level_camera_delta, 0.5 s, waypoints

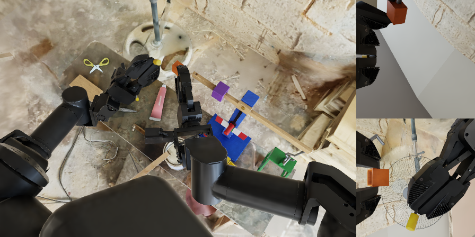R 5 592 370, -18 4 98, 10 -99 5, 32. L -71 538 367, 70 -68 22, -71 -65 26, 4. Camera 995, 0 93 36, 100 0 0

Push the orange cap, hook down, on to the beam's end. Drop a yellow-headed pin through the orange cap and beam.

R514538524504497493468 L506481489494504487496
